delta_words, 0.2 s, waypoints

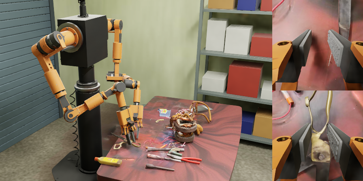R -27 890 1587, 24 94 -24, -69 -1 -73, 26. L -9 919 1703, -6 84 -54, -99 0 11, 27. Camera 939, 0 34 94, 100 0 0

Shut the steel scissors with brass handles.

R left 3 down 5 near 5 cw 9 close 26 L right 0 tipaway 0 open 1
